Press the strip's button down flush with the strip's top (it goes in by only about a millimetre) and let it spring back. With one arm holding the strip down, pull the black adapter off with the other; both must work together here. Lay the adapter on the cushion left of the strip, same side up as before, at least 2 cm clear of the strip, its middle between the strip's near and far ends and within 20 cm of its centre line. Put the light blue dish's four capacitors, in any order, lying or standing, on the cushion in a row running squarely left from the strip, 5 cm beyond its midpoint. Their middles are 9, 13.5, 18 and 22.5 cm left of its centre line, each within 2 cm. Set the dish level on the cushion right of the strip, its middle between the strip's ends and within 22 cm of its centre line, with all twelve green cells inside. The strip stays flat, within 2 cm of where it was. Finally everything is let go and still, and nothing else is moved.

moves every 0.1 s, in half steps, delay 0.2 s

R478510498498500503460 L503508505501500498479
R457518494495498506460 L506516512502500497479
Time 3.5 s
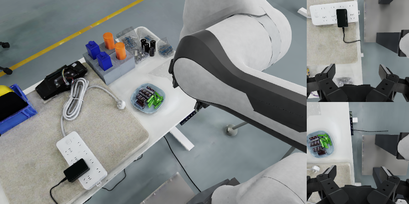C560 R525622324500600497559498419085e595548228 L421621250501600500559500419085e494548155

R429530490493498509460 L509524517504498495480
R407542489489498511460 L513534523505498494494
R403548490489498511460 L516540528505498491500
R401554491487498510461 L519546530506498489500
R401554491487500510476 L521548534506498489500
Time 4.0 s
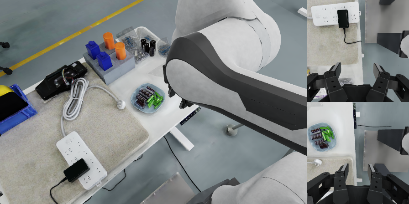C560 R517624322494600495561500421032e594547231 L421622251501600502559501419063e494547155

R398552491487500510491 L522550537506498489500
R418538494489500507500 L519542530505500491500
R417536496489500507500 L520544533505498491500
R412536495488500509500 L523546536506498489500
R401538494489500511499 L525550540507498488500
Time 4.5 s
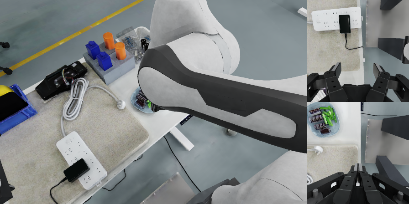C560 R501632320488599489563499422001e588543240 L423628255504600505560501420063e492546157

R418534494490500510499 L523544533504498488500
R415538495488500509499 L523546533504498488500
R412540495488498509499 L521548534506498489500
R401544494489498511499 L523552538507498488500
R417538496490496510499 L521546532506498489500
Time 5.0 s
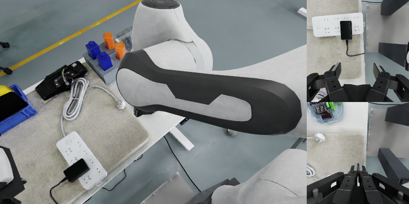C560 R488637318482597484563499422001e581540248 L426634260508599508560501420063e489545160

R414542496490496510499 L521548532504498488500
R411542497490496510499 L520548533507498488500
R402544495490496513499 L522552537508498486500
R418538497491496511499 L518546529507500488500
R414540496490496510499 L518548529506500489500
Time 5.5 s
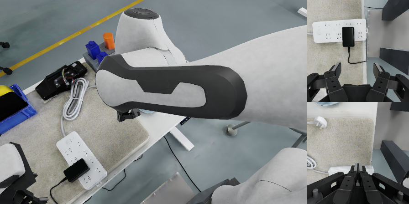C560 R474643316476595479563499423001e573539257 L428640265512599511562501421063e486543163

R411542497490496510499 L519548530507500488500
R400544495490494513499 L521552534507500488500
R417540496491496511499 L518546529506502489500
R414544496491496511499 L518548529506500489500
R410546495491496511499 L518548532507500488500
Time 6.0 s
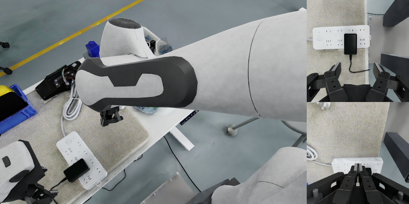C560 R460648314471592474565499424001e563540264 L431646270517597515563501422063e482542167

R401546494490496513499 L521552534507500488500
R417540496491496511499 L517546526506500489500
R413542498491496511499 L516546525505500491500
R408544497491496511499 L517546526506500489500
R400546495492496514499 L518548529507500491500
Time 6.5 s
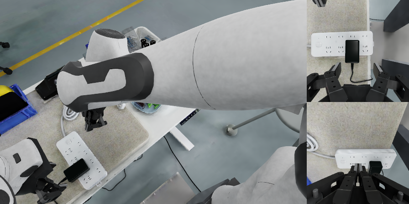C560 R448653312466589469566499425001e554542270 L433652274521596518564501423063e478540172

R417540496493498512499 L514542524506502492500
R421544494494498511499 L512540520503502492500
R431544494494498508499 L512538520503500492500
R434542494495498509499 L511534519505500494500
R439540493495498509499 L511532519505500494500
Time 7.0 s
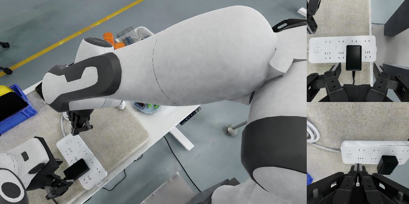C560 R434660311461585463567499426001e543547277 L435658278525595521564500423063e474540177

R452532496497498508499 L509526515504500495500
R461530495 L507524513
R468528495 L507522513
R469526494 L507522513504500495500
R473526492 L507522513504502495500
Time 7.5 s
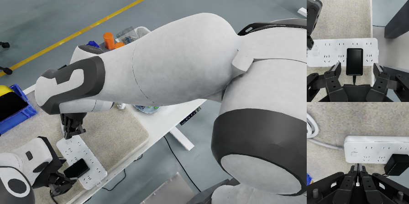C560 R427664309460583461568499427001e537551280 L436661280526594522564500423063e472539180

R473528492 L506522512
R475528493 L504522511
R475528493 L506520512501500496500
R478524496 L504518511
R481518498 L504516511
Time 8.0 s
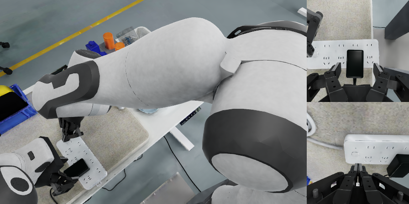C560 R424667308460583461568499427001e535552281 L437662281527593523564500423063e472539182

R484514500 L501514511
R484512500 L501512511
R486512502 L501512511
R486512502 L501512511
R489512501 L501510508
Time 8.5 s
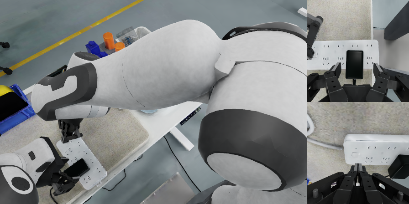C560 R423668307459583461568499427001e534553282 L437663281528593523564500423063e471539183

R490510500 L501506506
R493506499
hold
L500496497
R502494501 L500496497
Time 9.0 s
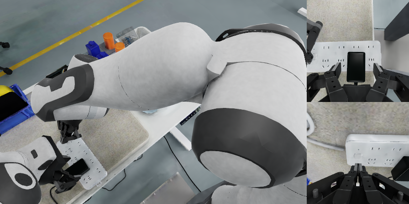C560 R422670307458582461568500427001e532554282 L437665282529593523564499423063e470539185

R503496500 L501496496
R504496501 L502496497
R506498499 L502496497
R506498499 L502496497
R506498499 L502496497
R506498499 L502496497
R506498499 L502496497
R507502501 L503502500
R508506503 L504508501
R511510506 L506516502
R512514507 L506526505
R512514507 L508534506
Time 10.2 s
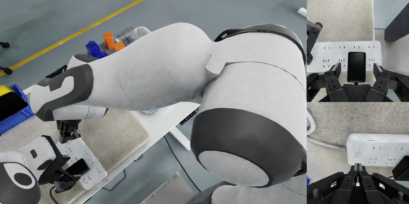C560 R421670307458582461568500427001e532554283 L437665283529593524564499423063e470539185

R511512506 L508540506
R508512503 L505542507
R506510502 L502542507
R504514501 L501540506
R502516501 L501536506
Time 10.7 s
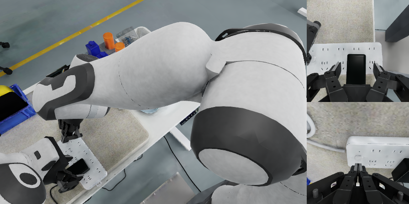C560 R422671308458582461568500427001e532554283 L439667283529592525564500423063e469539187

R500518503 L501534506
R499520502 L501532506
R499520502 L501532506
R497520500 L499534504
R497516500 L499530504
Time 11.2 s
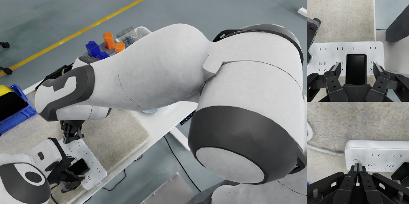C560 R423673308458582461568500427001e532555283 L439670284529592525564500424063e468540190

R497514500 L500526503
R497514500 L500520503
R497514500 L501518506
R497514500 L501516506
R497514500 L501516506
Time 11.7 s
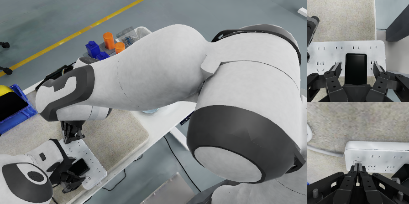C560 R423674308458582461568500427001e531555284 L439672284529592524564500423063e467540192

R497512500 L501516506
R497510500 L499512504
R497510500 L499508504
R497510500 L498500506
R497510500 L498496506
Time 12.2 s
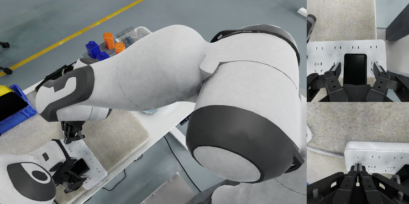C560 R423674308458582461568500427001e531555284 L439674284529593523564499423063e467540193

R497510500 L498494503
R497508500
R497508500
R497508500 L501498496
R497508500 L501500496
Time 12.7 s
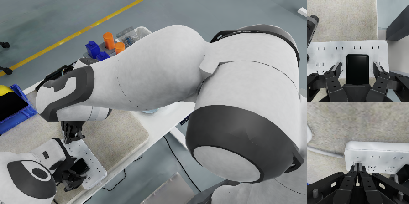C560 R423674308458582461568500427001e531555284 L439674285529593523564500423063e467540194

R497508500 L501500496
R497508500 L501500496
R497508500 L501500496
R497498500 L501498496
R497486500 L501500496
R497474500 L501500496
R497462500 L502500497
R497462500
R500464500
R511466486
R524468473
R540468452 L500498497503500500460
R555468436 L498498499503500500460
R554468441 L498498499502500501460
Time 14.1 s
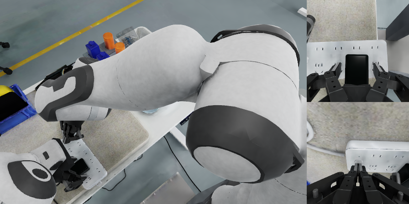C560 R422674308457582461568501427001e531555284 L439675284529593523564499423063e467540194

R557468443 L498498499502500501460
R555468449 L498498499502500501460
R544466463 L498498499502500501460
R534466473 L498498499502500501460
R526466483
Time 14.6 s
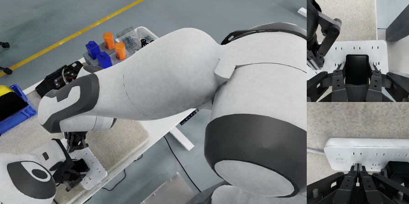C560 R428674300459582460568499427001e535552280 L439675284529593524564499423041e467540194

R517466488
R513466490
R513474490
R513480490
R512488491
R509496492
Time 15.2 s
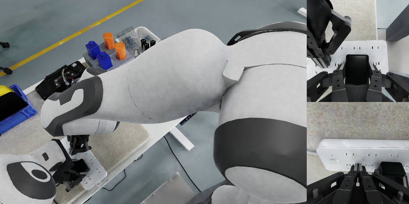C560 R430674298459582460568499427001e536551279 L439675284529593524564500423041e467540194

R511502493
R511508493
R511510493
R511516493
R511522493
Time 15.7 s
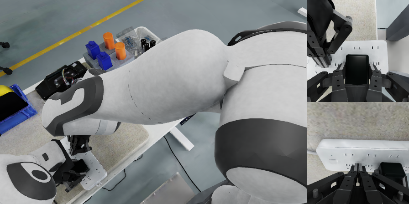C560 R430674298458582461568500427001e536550279 L439675284529593524564500423041e467540194

R511524493
R511524493
R511524493
R511522493
R511522493
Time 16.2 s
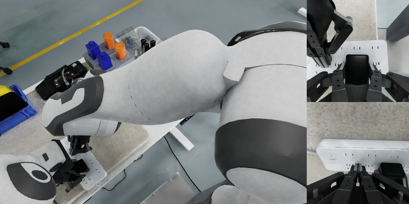C560 R430674298457581461568500426001e536550279 L439675284529593524564500423041e467540194

R511522493
R511522493
R511522493
R511522493
R511522493
R511522493
R511522493
R511522493
R511522493
R511522493 L500486503
R511522493 L500476503
R511522493 L500472503
R511524493 L500468503
R511524493 L500466503
R512524494 L500462503
R512524494 L500460503
R512524494 L500456503
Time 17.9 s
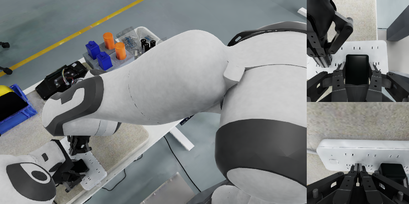C560 R430674298457581461568501426001e536550279 L439674284528593525565500424041e467540193

R514526495 L502454504
R512526497 L502452504
R514526498 L501450506
R514526498 L502448507
R512526497 L502456504
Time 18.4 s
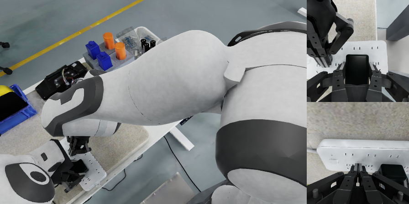C560 R430674297456581461568501426001e536550278 L439673284528593524565500424041e467540191

R514524495 L501472498
R514524495 L501492493493502499490
R514524495 L500506490490502500490
R514524495 L499514489490502500490
R514524495 L499516489490502500490
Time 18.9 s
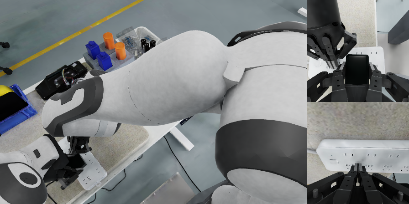C560 R430674298456581461568501426001e536550278 L439664286528591529565504424041e470539185

R514524495 L499514489490502500490
R514524495 L499514489490502500490
R514522495 L496514492490502500490
R514522495 L497512498493500499490
R514522495 L497510500
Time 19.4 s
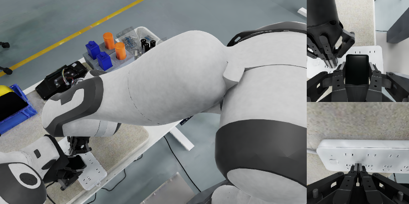C560 R430674298456581461568501426001e536550278 L439664284529592526564502424041e470539185

R514522495 L498508506
R514522495 L498508506
R514522495 L497504508
R514522495 L497502508
R514522495 L498500506
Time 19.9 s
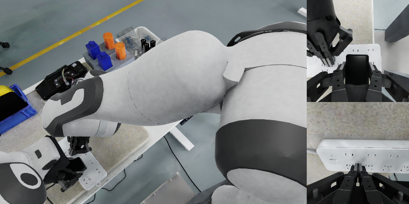C560 R430674298456581461568501426001e536550278 L439666283529593524565500424041e470539186

R514522495 L498498503
R514522495
R514522495
R514522495
R514522495
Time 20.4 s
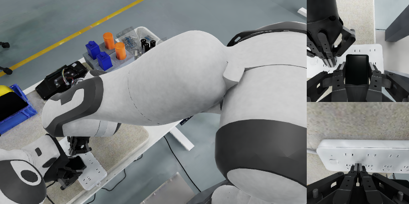C560 R430674298456581461568501426001e536550278 L439666284529593524564500424041e469539187

R517508498502494497499 L488498483
R520494503506488499499 L475498470
R528478509509478502499 L455498450
R536460518512470504499 L442498432
R536458518510474503499 L453496440
R548448535511470506518 L458498440506504499490
R555440543513464510518 L464498439506506499490
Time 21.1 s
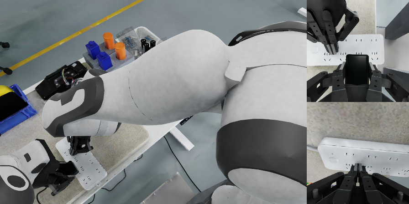C560 R431674298458582461574506433001e537550279 L431667279528593522566498425041e468539187

R567442557514458511516 L473516443506506502490
R575450566516458512500 L478532447506506502490
R560458550511468509500 L490530461506506502490
R563466549511468509500 L495544474506504502490
R565470551514464508500 L497556485506504502490
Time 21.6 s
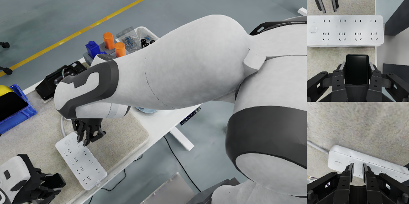C560 R440671308461583459586516451019e541549280 L423669270529593522566498425041e467539186

R553470536511470506500 L498550493
R558468546512470507500 L498550496
R563466552513466510500 L500544500
R554464542509472507500 L500532503
R560464550511468509500 L502530504
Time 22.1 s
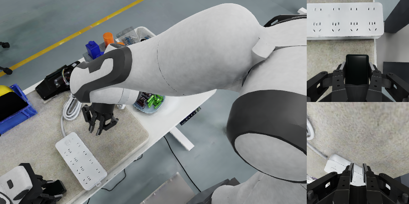C560 R448672317464584459592525469019e543548282 L422676267529593522565498424041e465540189

R564466558514466508500 L502528507
R551464545511470506500 L504524508
R553464552512470507500 L504518508
R556464559511466509500 L502514507
R546464549509470507500 L502510507
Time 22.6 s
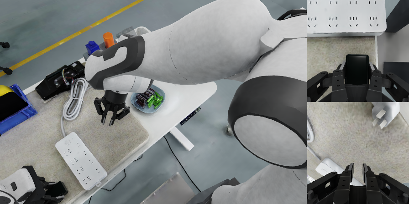C560 R458672327466585459594532488019e546548285 L422681267529593522565498424041e463540193

R551466558509468507500 L502508507
R556468564514466508500 L502508507
R545470553511472506500 L502508504
R550472559511470506500 L502506501
R555474563512466507500 L501504498
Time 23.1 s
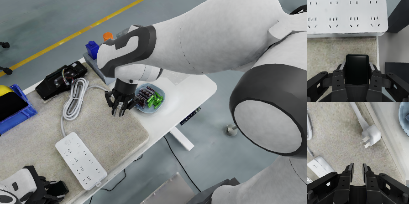C560 R467672336468586459592539509019e548548287 L422681268529593524564499424041e462540194

R544476554509470505500 L502502497
R549478561511468506500 L502502497500500500518
R554482568511466506500 L502502497500500500518
R543484559509472505500 L502502497498500499518
R548486565509470505500 L501500498498500499513
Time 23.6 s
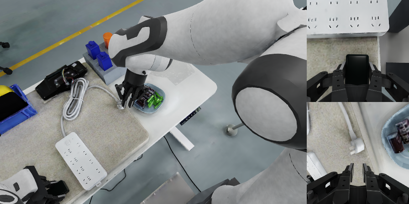C560 R476671345470587461586543529019e550548289 L422682268528593524564500423044e462541194

R554486570511466506500
R544486560508470503500
R549486567509468505500 L500480500495498503500
R555486573511466506500 L500464500491498508500
R544484560508472503500 L500462500491496508500
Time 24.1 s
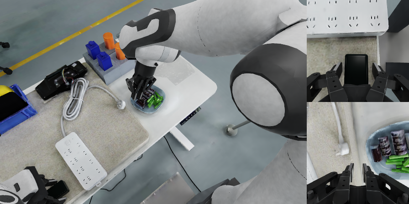C560 R485672355471588463576545547019e551549292 L423682267529593524564500423059e462541194

R552486566509470505500 L500436510489494514500
R557486573511466506500 L499416517487494520500
R547486560508472503500 L499424514489494517500
R552494563508472503500 L498422529488492519500
R554502568509472502500 L493428532482492519500
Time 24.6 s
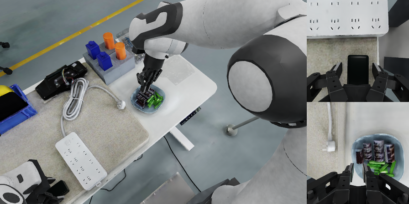C560 R493672365473589464563545564019e552551296 L422677269522596517564499424059e465540191

R544502557507476501500 L489442527482492516500
R544508554504484498500 L489450534483492515500
R541512552500492497500 L485460532483492515500
R537512550499494494500 L483468528483492515500
R534510547499496494500 L480474525485492513500
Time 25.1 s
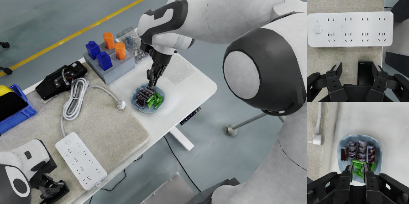C560 R500676374473590466552543574019e553554301 L423667277511599511566501425059e468539188

R529504541499496494500 L480482520487494510500
R524498534 L479488517488494509500
R522496530 L477490513488494509500
R521494529 L479490511488494509500
R522492527 L479488511488494509500
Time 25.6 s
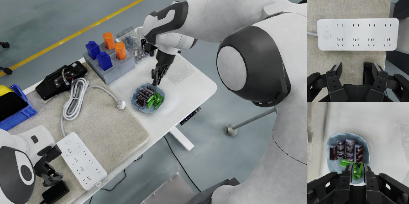C560 R504681378474590465551543574019e553557306 L423664282506600507567501426059e469540190

R522494530 L480488512488494509500
R522494530 L480486512488492509500
R520492526 L481488508489492507500
R517488524 L480490502492494507500
R514484521 L480492497493494505500
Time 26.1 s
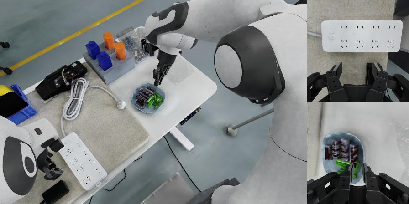C560 R506683380474590465551544574019e553559308 L423663285503600503568501426059e468540192

R512482520 L479494494493494505500
R512480520 L481494492493494505500
R514480518 L482494494493494505500
R512482514 L485494496495496503500
R508486509 L491496498
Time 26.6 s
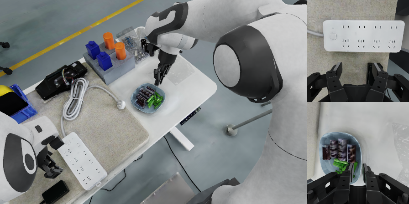C560 R507684381475590465550543575019e553559309 L422662286502600502569500427059e468540193

R505494504 L496498499
hold
R498502496
R498504496
R497502498
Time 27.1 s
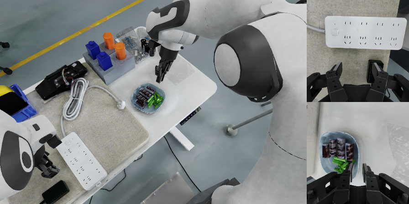C560 R508681383476591465550542575019e553559309 L420662285500600500570500428059e468540194

hold
hold
hold
hold
hold
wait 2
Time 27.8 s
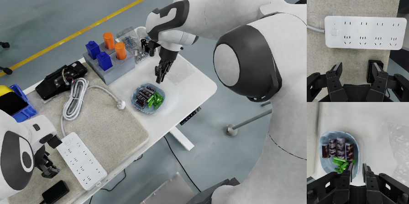C560 R508682383476590465551543575019e553560309 L420662285501600500570500428059e468540194

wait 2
R493514499
R488526499500496500500
R486532499
R486536499
R487538500
R492528504
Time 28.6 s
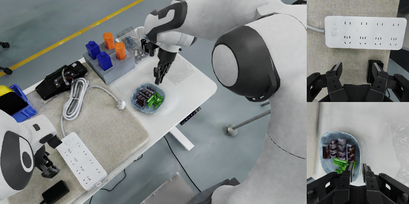C560 R507684382477590464550543575019e552560310 L420662285501600500570500428059e468540194

R495524503
R495522503
R495520503
R494522501
R494524498
